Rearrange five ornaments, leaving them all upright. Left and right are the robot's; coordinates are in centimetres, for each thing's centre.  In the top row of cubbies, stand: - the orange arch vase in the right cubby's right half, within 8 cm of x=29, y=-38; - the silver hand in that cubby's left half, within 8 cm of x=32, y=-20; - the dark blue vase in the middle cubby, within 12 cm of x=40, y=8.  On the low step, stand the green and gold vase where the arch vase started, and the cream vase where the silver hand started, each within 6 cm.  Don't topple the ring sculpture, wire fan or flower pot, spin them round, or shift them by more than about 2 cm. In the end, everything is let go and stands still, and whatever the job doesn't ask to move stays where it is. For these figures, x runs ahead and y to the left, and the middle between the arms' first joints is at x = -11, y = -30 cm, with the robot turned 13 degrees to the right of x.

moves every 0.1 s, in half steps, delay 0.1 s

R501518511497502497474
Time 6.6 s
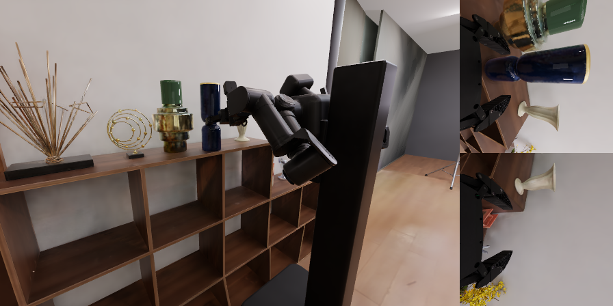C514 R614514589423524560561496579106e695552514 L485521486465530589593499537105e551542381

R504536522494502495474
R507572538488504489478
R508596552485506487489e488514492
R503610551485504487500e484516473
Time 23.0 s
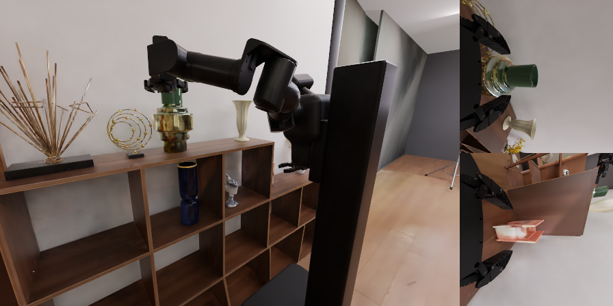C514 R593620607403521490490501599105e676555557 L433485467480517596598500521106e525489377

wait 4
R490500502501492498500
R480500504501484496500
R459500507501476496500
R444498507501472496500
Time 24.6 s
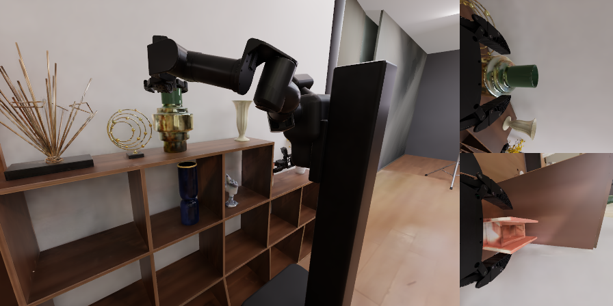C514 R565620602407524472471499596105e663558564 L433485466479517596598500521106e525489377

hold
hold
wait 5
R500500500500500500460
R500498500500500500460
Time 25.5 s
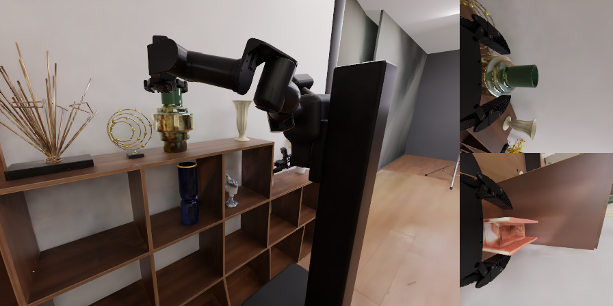C514 R565620602407524472471500596103e662559564 L433485466479517596598500521106e525489377

R500500500500500500460
R503500500500498500460
R503492500500498500460
R500480500500500500460
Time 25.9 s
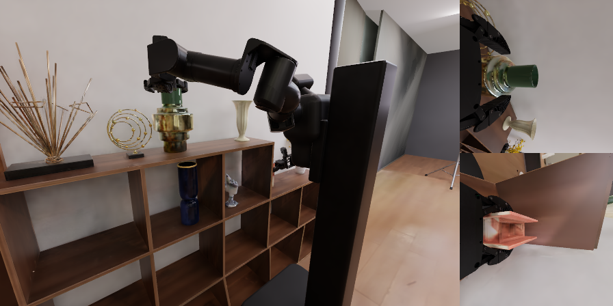C514 R565620602407524471470500596067e663558564 L433485466479517596598500521106e525489377

R500470500500500500460
R500462503502500501460
R499470504
R499482504
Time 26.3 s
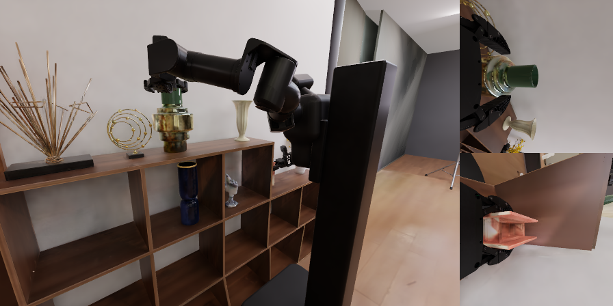C514 R565616601408526471470501595067e667555565 L433485466479517596598500521106e525489377

R496488505
R498486506
R498488506
R499494504
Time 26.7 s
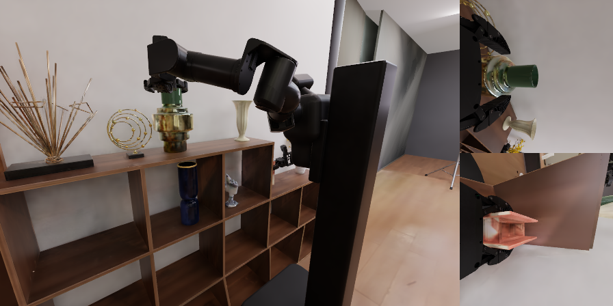C514 R565615602408525471470500596067e668555565 L433485466479517596598500521106e525489377

R499496502
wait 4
R513498485
R528498468500502500490
R555504434498506499490
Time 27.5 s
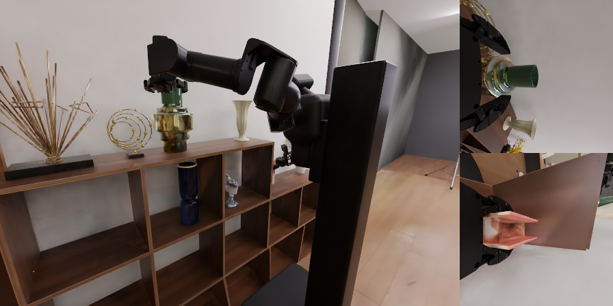C514 R567614600407524473471499596067e672552563 L433485466479517596598500521106e525489377

R574506406498508499490
R585510381497508497490
R585512369497508497490e580444461
R577510360496508499490e565446462
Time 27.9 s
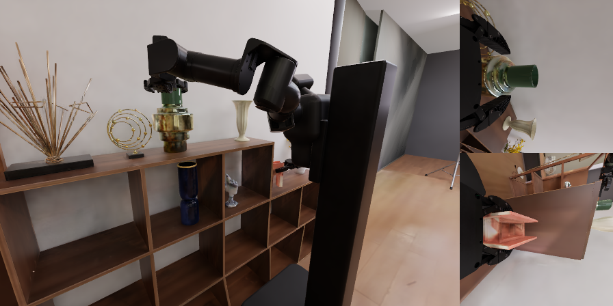C514 R582613581405524480479498598067e687542558 L433485466479517596598500521106e525489377

R570508359496512499490
R555506354497514497490
R545506345494514498490
R511502350493520499490
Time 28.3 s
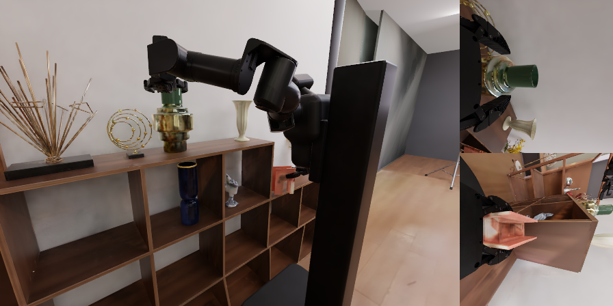C514 R592614554403524492491497600067e696535551 L433485466479517596598500521106e525489377

R486500361494526500490e529514427
R444496388494530500490e523540403
R416496416494536500490
R386488454497538503490
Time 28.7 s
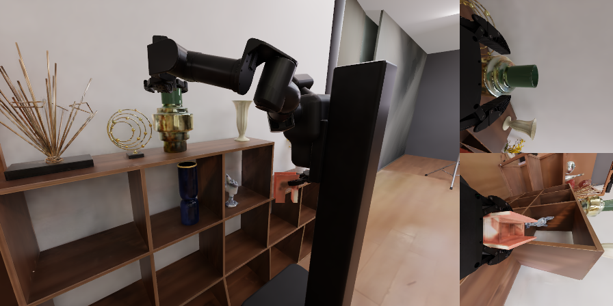C514 R583616534404526513513498599067e698542535 L433485466479517596598500521106e525489377

R370488469497538503490
R359486494499538504490
R355484508500538506490
R359484534500534506490e394590399
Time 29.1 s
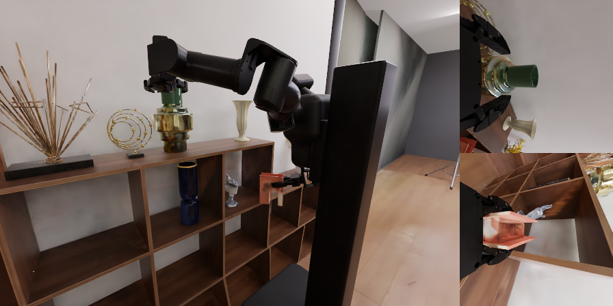C514 R557616532412526539540499591067e688559515 L433485466479517596598500521106e525489377

R365488552499532504490e380580419
R381492579500530503490
R390488593503526503490
R403494599503522503490
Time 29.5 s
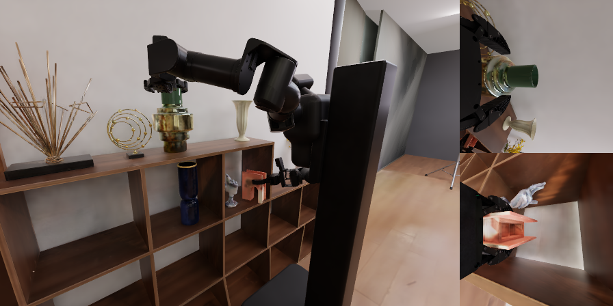C514 R533616547422526557559500581067e666573504 L433485466479517596598500521106e525489377

R409498598502520501490e392542544
R434506573503514500490e422528556
R448504547504506501490
R467510516
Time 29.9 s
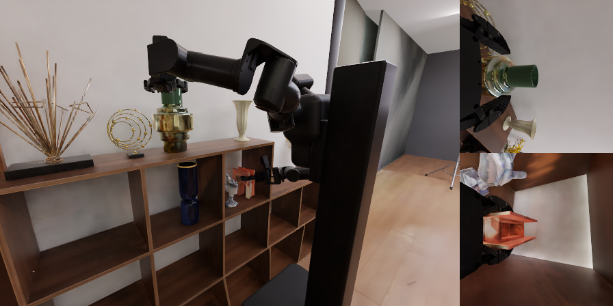C514 R521618562429526565567500574067e650579510 L433485466479517596598500521106e525489377

R482510505e481506534
R492504501e494504532
R494502495
R497500492
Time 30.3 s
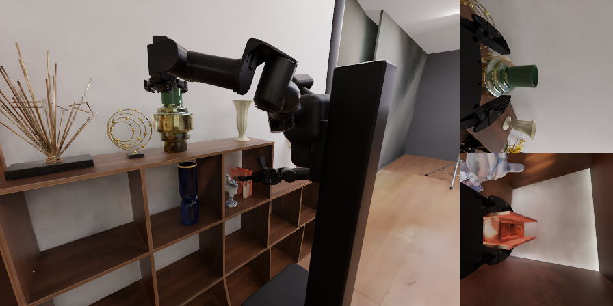C514 R518619565429525566568501573067e646580514 L433485466479517596598500521106e525489377

R497500492
R497500492
R498500493
hold
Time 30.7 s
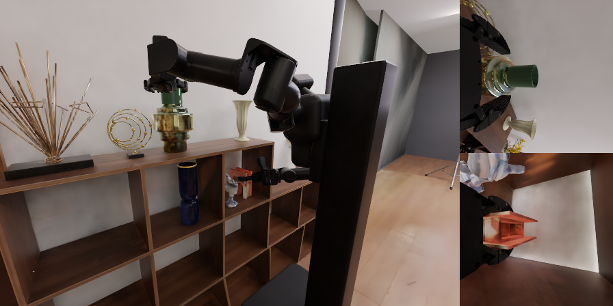C514 R518619564429525565568500574067e646580514 L433485466479517596598500521106e525489377

hold
hold
hold
R500500500502502501517
R500500500502502501517
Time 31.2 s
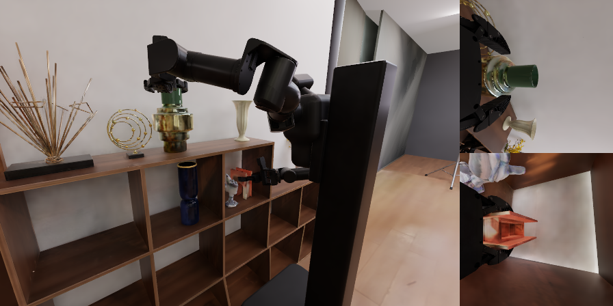C514 R518619564429524566568500573068e647580515 L433485466479517596598500521106e525489377

R513500485500500500515e515498519
R533510471500500497507e533496520
R559508445
R580508424
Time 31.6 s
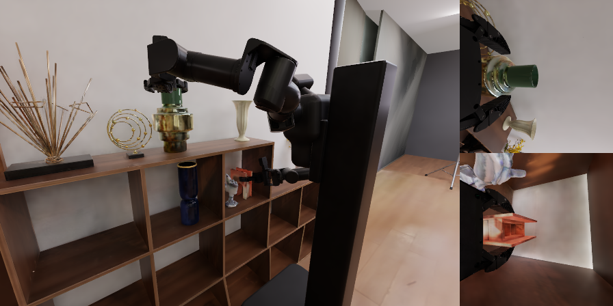C514 R523617560429523567569500573083e652579516 L433485466479517596598500521106e525489377

R577508403497488497500
R563500398498480499500
R536484388502462501500
R514476374502446504500
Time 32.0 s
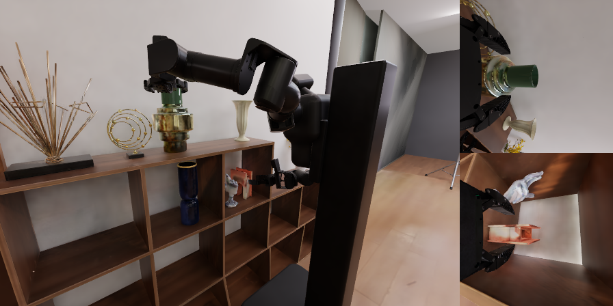C514 R534615539419522555556500583083e666574516 L433485466479517596598500521106e525489377

R506466383503442505500
R504464392503442505500
R504454410503444505500
R506450420503444505500
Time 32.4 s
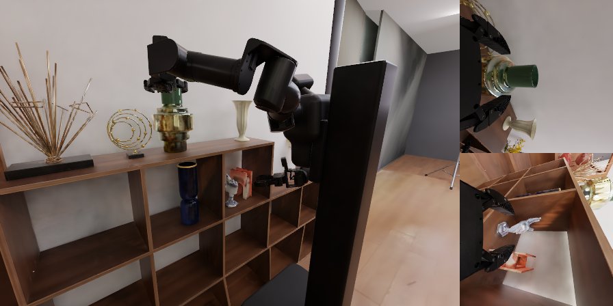C514 R534608518404518521521501598083e674570525 L433485466479517596598500521106e525489377

R510442434502442507500
R516436445501442508500
R515412449502446507500e513470559
R512392447502448507500e503476551
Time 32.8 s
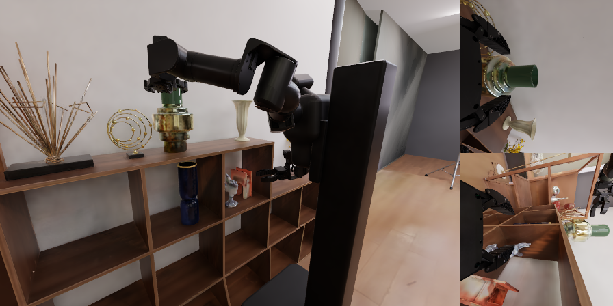C514 R536595502403513478478501598083e677564540 L433485466479517596598500521106e525489377

R507374453499456507500
R504374459500462506500
R497366482502470504500
R492362506504478501500
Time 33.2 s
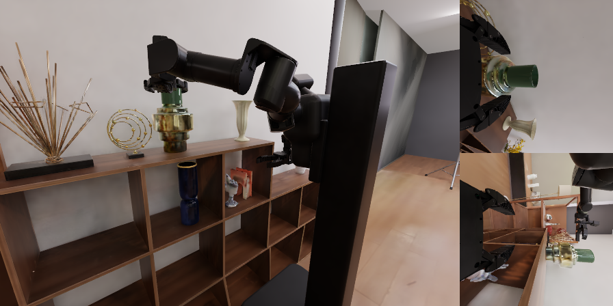C514 R538566491416509446446502584083e674561551 L433485466479517596598500521106e525489377

R486372546508492497500e454500547
R481378574511502496500e441500549
R477388599511512496500
R474398615512518495500
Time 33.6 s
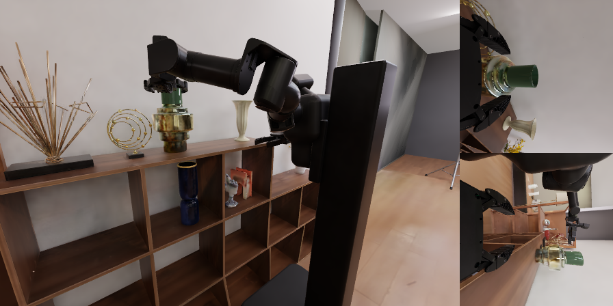C514 R537546499419515443443503582083e665560560 L433485466479517596598500521106e525489377

R480410629511524496500
R485414638511526499500
R497430643507530498500
R506436646504532501500
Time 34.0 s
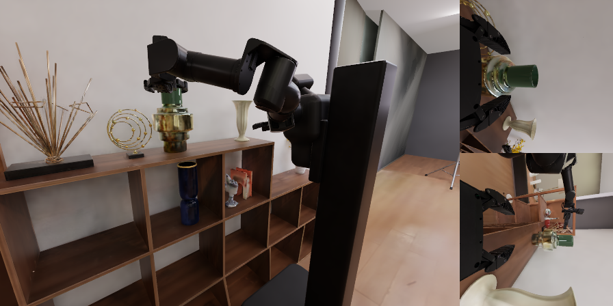C514 R535527526412522458457501591083e660551572 L433485466479517596598500521106e525489377

R517448645502532501500
R521450646500534503500
R526460637499534504500e544492480
R529468628498532506500e534508474
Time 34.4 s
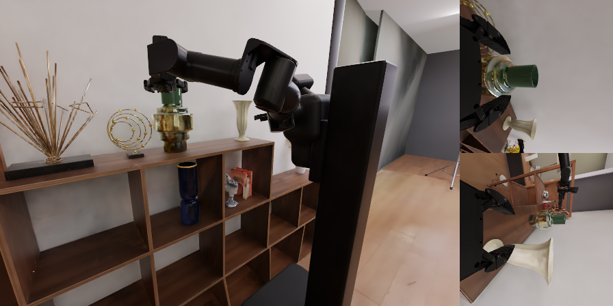C514 R539517553404520479478498598083e668544573 L433485466479517596598500521106e525489377

R522478593496524505500
R516488567497516503500
R509498535499508502500
R504502517
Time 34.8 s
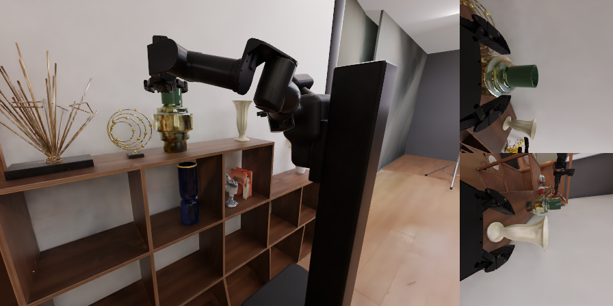C514 R543513566402517490489499599083e672544571 L433485466479517596598500521106e525489377

R500502506
R500502506
R500502506
R500502506
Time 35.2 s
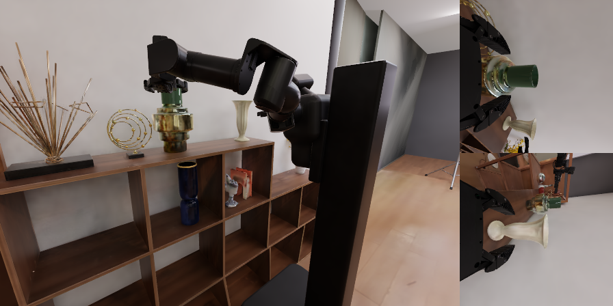C514 R543513566402517490490499599083e673545570 L433485466479517596598500521106e525489377

R499500504
R499500504
hold
hold
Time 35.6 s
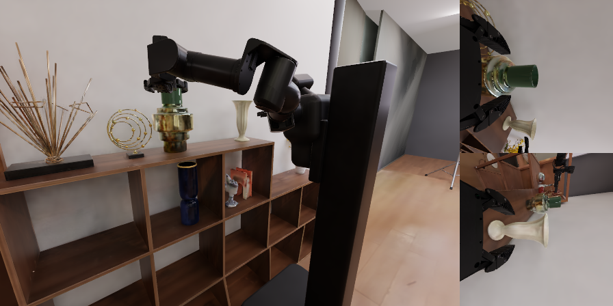C514 R543514566402517490490500600083e672545570 L433485466479517596598500521106e525489377

hold
R486500498500500500522 L498500517
R473500498500500500522 L495500536
R446498495500500500518 L496502568
R426498494500500500508 L494502585
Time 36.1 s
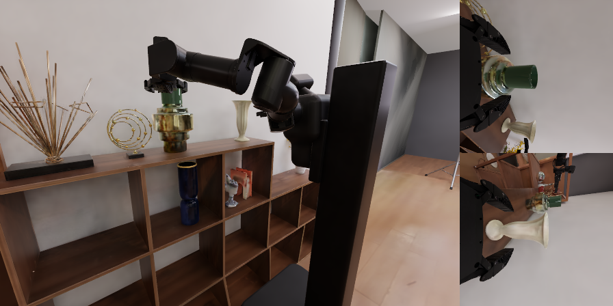C514 R537514567402517491491500600103e666544574 L431485472478517596597500522106e521489378

R411498486 L492502594
R405498484 L488500593
R418498484 L490500581
R437498487 L493500568
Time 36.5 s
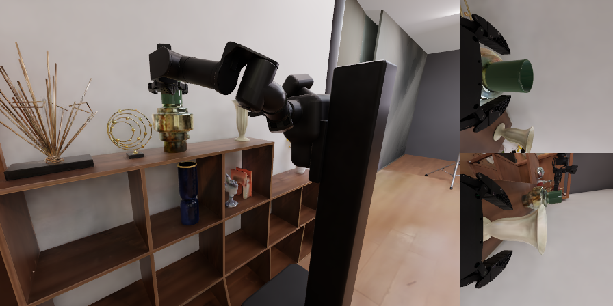C514 R520514565402517491491500600106e651544580 L428485490479517596598500521106e512489382

R458498493 L493498547
R471498493 L494500534
R484498497 L496498517
R494500500 L501500508
